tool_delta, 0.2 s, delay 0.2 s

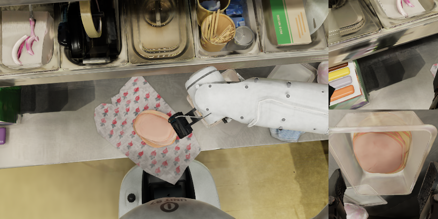R 135 666 134, 15 98 11, -53 -1 85, 91. L -463 455 72, 26 28 92, 96 0 -27, 120. Camera 762, 0 99 17, 100 0 0

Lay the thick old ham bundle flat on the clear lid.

R503491568502501500499
